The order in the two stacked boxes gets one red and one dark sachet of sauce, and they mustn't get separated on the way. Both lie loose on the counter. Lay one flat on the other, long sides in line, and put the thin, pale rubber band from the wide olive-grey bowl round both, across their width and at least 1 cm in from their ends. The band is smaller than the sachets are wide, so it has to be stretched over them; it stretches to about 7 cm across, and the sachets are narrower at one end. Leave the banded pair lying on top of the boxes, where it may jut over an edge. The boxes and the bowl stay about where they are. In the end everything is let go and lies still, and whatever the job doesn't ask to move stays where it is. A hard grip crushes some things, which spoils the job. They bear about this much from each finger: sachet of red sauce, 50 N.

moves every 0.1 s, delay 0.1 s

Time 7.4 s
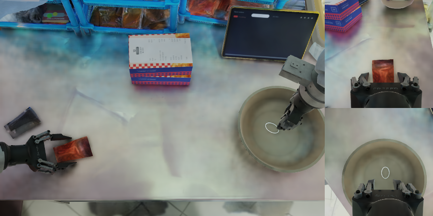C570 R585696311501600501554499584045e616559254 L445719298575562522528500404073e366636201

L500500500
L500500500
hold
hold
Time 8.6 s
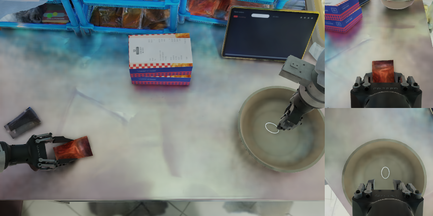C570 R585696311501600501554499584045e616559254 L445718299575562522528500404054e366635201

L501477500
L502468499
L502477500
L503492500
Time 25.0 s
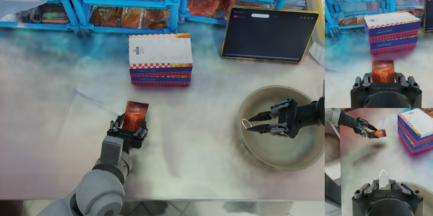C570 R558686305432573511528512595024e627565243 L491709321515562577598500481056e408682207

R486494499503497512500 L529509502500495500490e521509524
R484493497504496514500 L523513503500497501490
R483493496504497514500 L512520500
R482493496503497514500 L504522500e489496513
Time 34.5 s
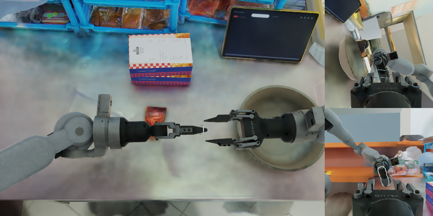C570 R532673298400500499499502600049e637608245 L529673300600501502502403474046e381647246

R499509504492513493500 L470501507510492509500
R488507498491514492500 L469498507513491510500
R485507497491514492500 L469498506513491510500
R483506497491514493505 L468499507513491510500
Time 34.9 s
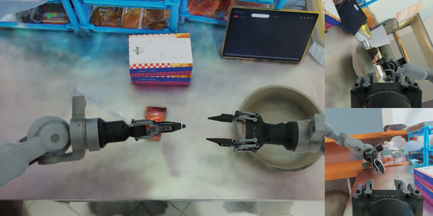C570 R530679301403514520521513597052e640605237 L515675305598513517519411459046e372638238

R482507497491514493505 L469499506513491510500
R482506497491514493506 L468499507512491511500
R482506496491514493500 L468499506512491511500
R482506496491514493500 L469498507513491510500
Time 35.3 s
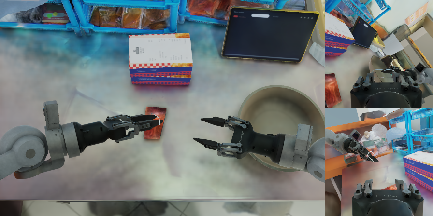C570 R525683303412529538545522587058e642604230 L501675309591523534539424447046e365627229

R481506496491513493500e499495503 L469499506513491510500
R480506496491513493505e496494512 L468500507513491511500
R480508495491513492505 L468500507512491511500
R479508494491513492506 L468500507512491510500
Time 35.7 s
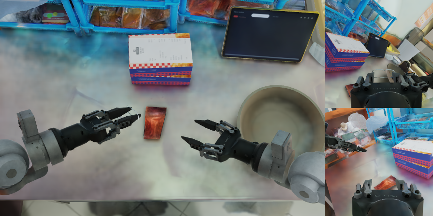C570 R519688304427545551566526571062e641603233 L487675314581528551557443441046e361616221

R479507495491512492500 L468501507512491510500
R478507494491512493500 L468502507512491511500
R479508495492512493500 L468501507512491511500
R478509494491512492505 L468501507512491510500
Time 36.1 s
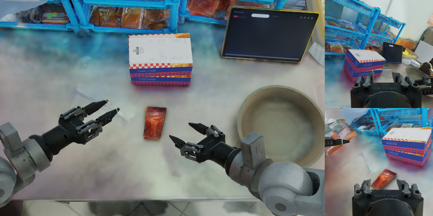C570 R514693305445560558582526551065e634602250 L473675318569527567572464440046e360608216

R479508496491513492505e457498561 L468502507512490510500
R477507496492512493505e450497561 L467502507512490511500
R480507497493511493500 L470501506511492510500
R485503499496506496500 L481501505506495506500
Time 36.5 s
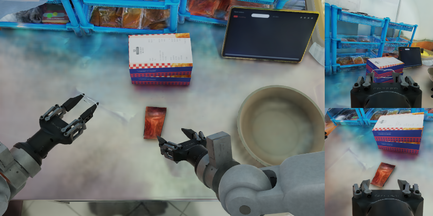C570 R508697305465573559593521529070e619603270 L460675322556522580583487446046e360604214

R488503500496505497500 L483503505505495505500
R492506502495508495500e467493525 L481501505506495506500
R489503502497506496500e464490525 L482503504505495505500
R491501503498504497500 L485502504505496504500
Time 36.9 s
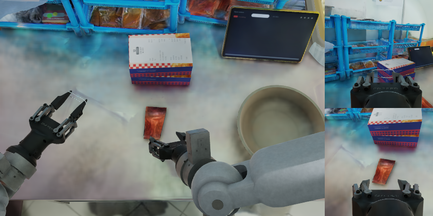C570 R504699305474578556596518520070e608603280 L453675324549519585587497451046e360603214

R495502502498504498500 L490502503503497503500
R494502502498505498506 L495502502
R494504500497505497506e475492513
R493503501498504497500e475489512
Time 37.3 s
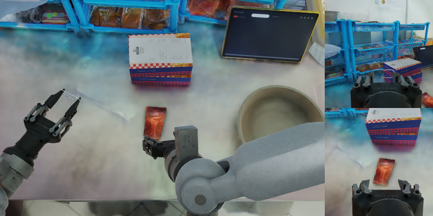C570 R502701305481582554598515512075e600602285 L451675324546518587588500453046e360603214

R495501504499503497500
R496502502498504498500
R495502502498504498500
R495503500498504498500e481493507
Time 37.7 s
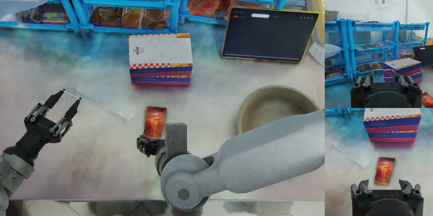C570 R501702306487584553599512506076e593600289 L451675324546518587588500453046e360603214

R496501501e487492505
R498499503
hold
hold
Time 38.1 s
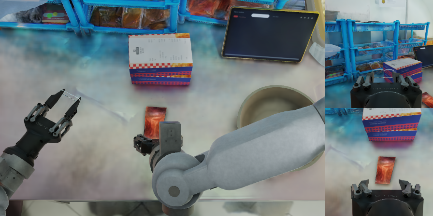C570 R500702306488584552599511504076e589600291 L451675324546518587588500453046e360603214

hold
R500510512497504497500
R499519522494508494500
R497514522496507496500
R497511519497506497500
R498513516496506496500e483504505
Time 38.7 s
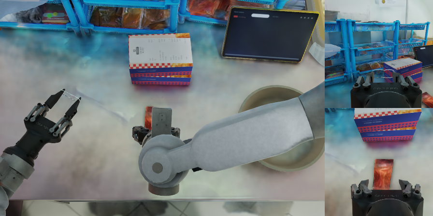C570 R500708313498589546600505495076e584602293 L451675324546518587588500453046e360603214

R497512518497506496500e483505505
R498509515498505497500
R499506508498504498500
R499505505499502499496
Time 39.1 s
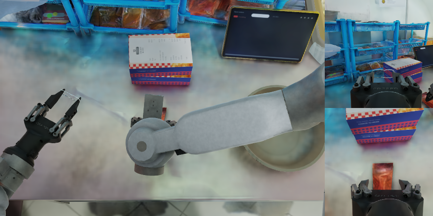C570 R500712318505590543599500487076e580604294 L451675324546518587588500453046e360603214

R498506505
R499507504
R500506504
R500506503499501499500
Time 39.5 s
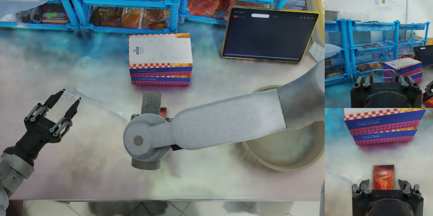C570 R499714320506590542599500487073e579605294 L451675324546518587588500453046e360603214

R499505503
R499505502
R500504502
R500504501
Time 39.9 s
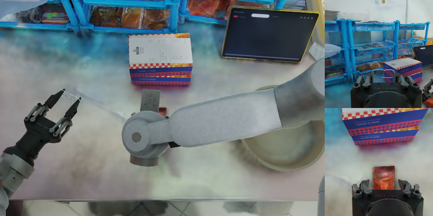C570 R499716322507591542599499486073e578606294 L451675324546518587588500453046e360603214

R500502500
hold
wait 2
R499503499
R499505499
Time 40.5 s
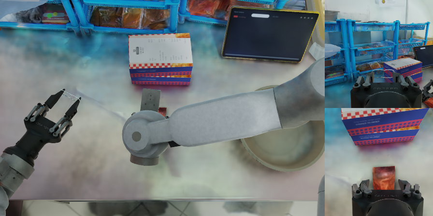C570 R499716322507591542599499486073e578607294 L451675324546518587588500453046e360603214

R500505500
R501505500
R500505500
R500505500
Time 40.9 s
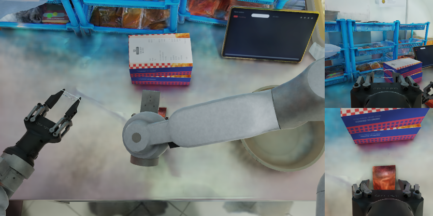C570 R499718322507591542599499486073e577608295 L451675324546518587588500453046e360603214

R500505500
R500500500
R500500500
hold
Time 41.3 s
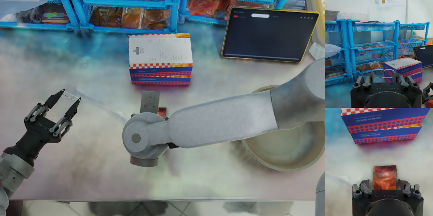C570 R499719322507591542599499486073e577608295 L451675324546518587588500453046e360603214

hold
R500500500500500500487
R500499500500500500487
R501499500500500500475
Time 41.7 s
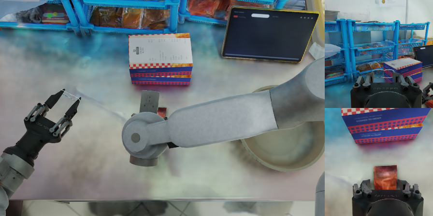C570 R498718322506590542599499486063e577608295 L451675324546518587588500453046e360603214

R502499499500500500481
R502500499500500500487
R502500499500500500487
R502495499500500500488
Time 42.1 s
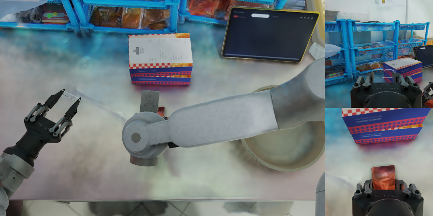C570 R499718322506590542599500486057e577607294 L451675324546518587588500453046e360603214

R501490499
R500477501
R498467501
R498476502
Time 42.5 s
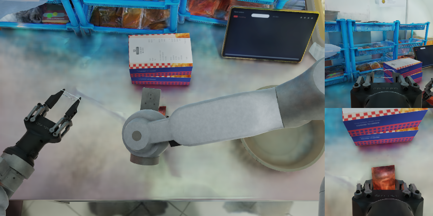C570 R500711322507591542599499486057e579605294 L451675324546518587588500453046e360603214

R497491501
hold
hold
R506492493496502503490 L514500496500499500500
R512484487492504506490 L528501492
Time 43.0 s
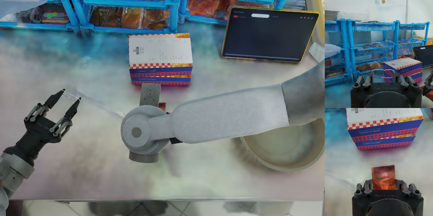C570 R500708320506592539599500485057e582602293 L451676325544518588589501455046e360606215

R512481490493505507490 L535500488499499499500
R510480495494506507490e533505488 L533500489
R511479497493506506490e532507488 L537499488499498499500
R511482498493506505490 L533499490
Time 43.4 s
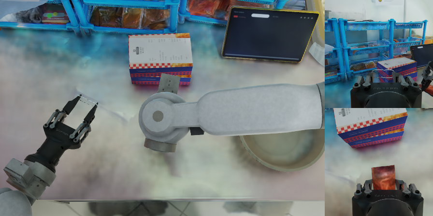C570 R506701317500596529597507477057e593602289 L464677320542519589590501457046e361615219

R508482506495506502490 L534499489499499499500
R508480513496507500490 L534500489
R506480518497507500490e505511498 L534499489499499499500
R504484520498507499490 L532500490499498499505e514541506
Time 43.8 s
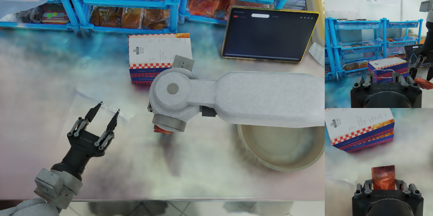C570 R509694320502597522595506468057e598603287 L477677316540520590591501459046e365629223

R503485524498507497490 L535500489499498499505e518547505
R501486524499506497490 L531499490
R500486527500506497490 L530499493500499499500
R500487528500505496490 L529501496500498500500
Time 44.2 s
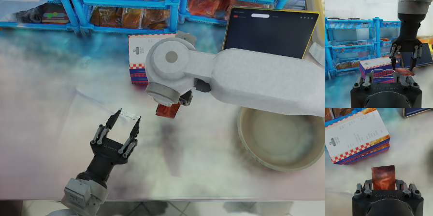C570 R511689329508598520592500460057e595606288 L489677312537521590592501462050e372645226

R499488524501505497490 L523502497
R499493513501503499490 L518503502499500500506
R500497504 L515503506499500500506
L513501508500500500505e514518503
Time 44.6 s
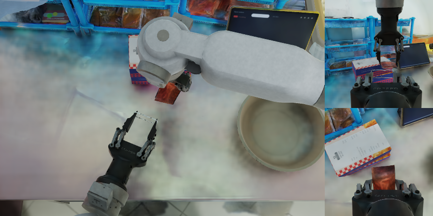C570 R511686335511597521590499456057e591605290 L498678312537522590593500462054e379656229

L507501505e509511499
L506502504
L506501504
L506500505
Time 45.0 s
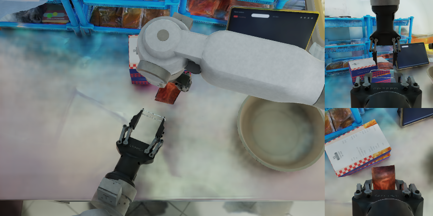C570 R511686335511597521590499456057e591605290 L502679313537522590593500462055e383660230

L504500505
L504500504
L504500504
L504501504
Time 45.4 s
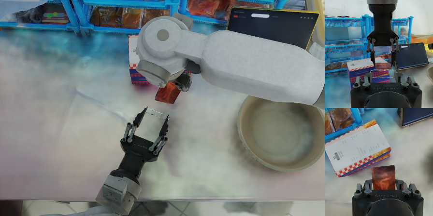C570 R511686335511597521590499456057e591605290 L504679314537522590593500462055e385662231

L503501504
L502500503
hold
hold
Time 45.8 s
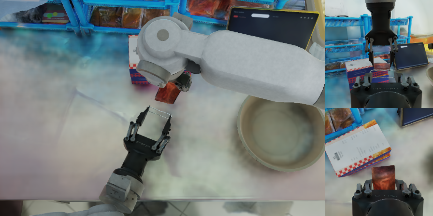C570 R511686335511597521590499456057e591605290 L505679315537522590593500462055e386663232

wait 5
L500501501500500500506
L500503502500500500506
L501503504500500500505
L502503506
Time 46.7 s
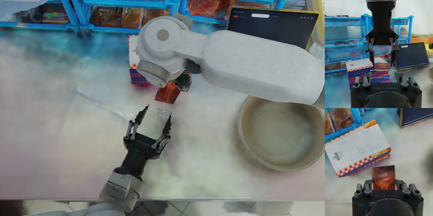C570 R511686335511597521590499456057e591605290 L505680316536522591593500463060e386663232

L503502509
L504503510
L505502511
L505503512
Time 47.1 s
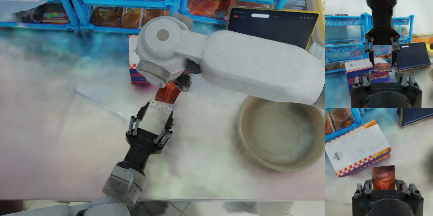C570 R511686335511597521590499456057e591605290 L506681320536522591593500463060e388664234

L504503512
L504503512
L503502507
L503501507e505505499
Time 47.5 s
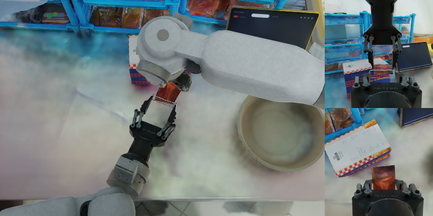C570 R511686335511597521590499456057e591605290 L508682324536521591593500463060e390665236

L503502507e505505498
L502503507
L501503503
L502502503
